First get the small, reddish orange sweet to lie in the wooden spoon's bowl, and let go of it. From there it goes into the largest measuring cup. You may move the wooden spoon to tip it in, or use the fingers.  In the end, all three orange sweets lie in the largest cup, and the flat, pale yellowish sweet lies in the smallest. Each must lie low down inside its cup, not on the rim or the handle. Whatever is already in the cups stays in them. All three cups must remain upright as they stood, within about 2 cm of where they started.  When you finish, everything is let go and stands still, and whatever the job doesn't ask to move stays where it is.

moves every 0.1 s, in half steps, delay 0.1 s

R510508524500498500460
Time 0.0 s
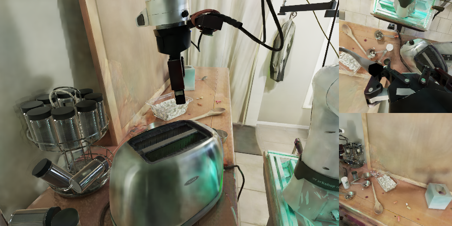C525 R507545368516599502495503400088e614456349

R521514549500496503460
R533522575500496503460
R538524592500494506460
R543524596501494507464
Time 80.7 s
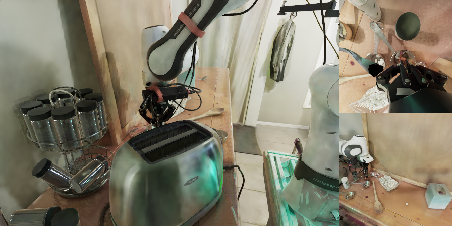C525 R489593411500600500405500469011e575461364

R493502496500498500514
R493500496500498500510
R493500496500498500510
R494500497
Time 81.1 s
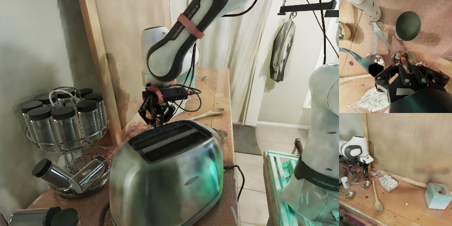C525 R489593411500600500405500469021e575461364

R496500499
hold
R499498504
R499498504
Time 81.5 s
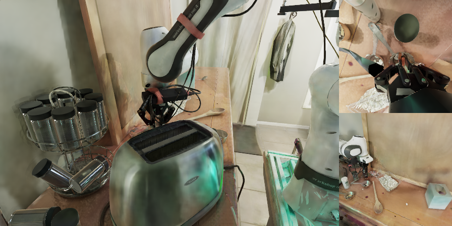C525 R488593410500600500405500468021e575461364

R499498504
hold
hold
hold
hold
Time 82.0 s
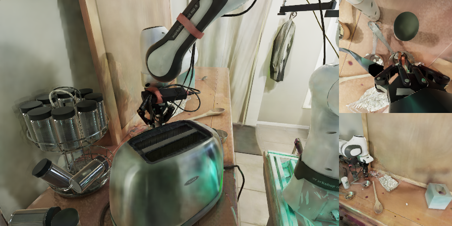C525 R488593411500600500405500469021e575461364

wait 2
R503480500
R503460500
R504424501
R510390499
R518376501501500499540
R525374506501500499540
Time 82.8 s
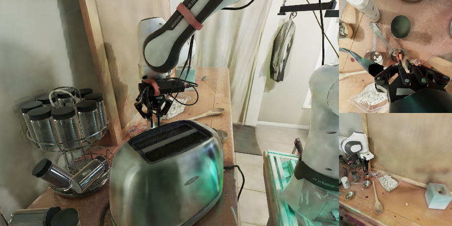C525 R485583411499600499405499467024e579459363

R531400506501502499540
R533424507501504496540
R528456506501504496540
R524478504503504494535
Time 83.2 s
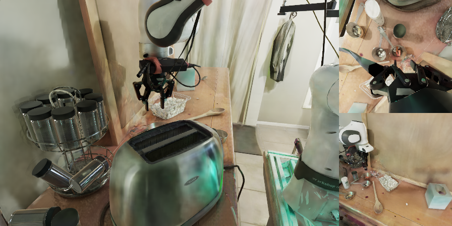C525 R487570412498600499406497467063e586457363

R521490501503504494525
R520494500503502494515
R520494500503502494506
R518494501503502494500
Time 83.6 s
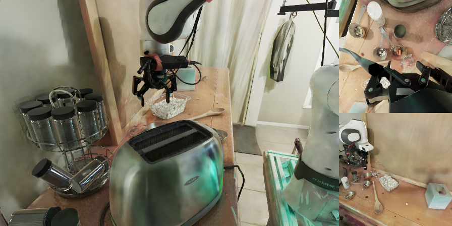C525 R488569412498600499406498467088e587457362

R516492501503504497500
R510492499
R508494497
R506498497
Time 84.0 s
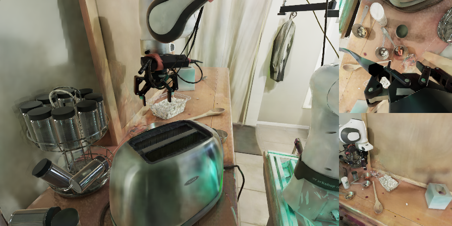C525 R489568413500600500405500468088e588457362

R504502496
R501504496
R501504496
hold
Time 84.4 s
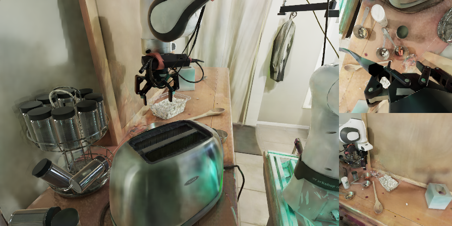C525 R490568412500600500405500469088e589457362

hold
hold
R497500503
R497500503
R497500503
R496500501
R496500501
R496500501
R496500501
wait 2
